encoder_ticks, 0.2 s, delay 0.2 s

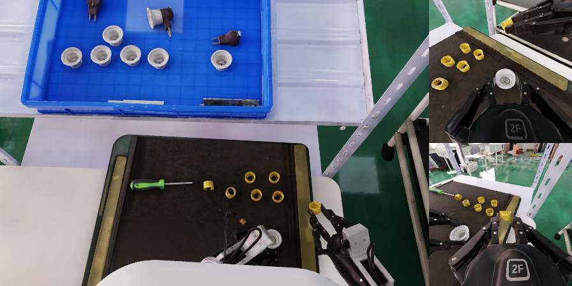R joints 25 -59 -4 44 -44 -46 -31, 492 -266 111, 82 40 -40, 44 -90 0, 24. L joints -43 84 57 -69 162 24 -92, 427 -166 60, 51 -60 -61, -76 -65 1, 48. Camera 222 -29 1033, 43 3 -90, 7 -100 0
2335,1374,2008,2551,1549,1530,1697,24,1556,3006,2699,1265,3886,2317,996,48

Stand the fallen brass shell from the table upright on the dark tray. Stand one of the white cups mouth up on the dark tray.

2335,1374,2008,2551,1549,1530,1697,10,1545,3005,2719,1277,3896,2309,973,66
